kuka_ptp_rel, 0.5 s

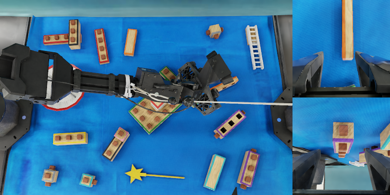R joints 53 29 6 -11 98 -14, -218 -253 62, 66 -25 -71, 34 94 -1, 55. L joints 3 43 -17 39 28 -53, 97 -180 52, 33 -62 -71, -89 -46 -2, 39. Camera -174 -5 791, 30 2 -95, 2 -100 -2

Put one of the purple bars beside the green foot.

R: PTP_REL {A1 -0.62, A2 -0.37, A3 3.54, A4 -0.31, A5 -2.91, A6 0.25}
L: PTP_REL {A1 0.00, A2 0.00, A3 0.10, A4 0.00, A5 0.00, A6 -0.05}
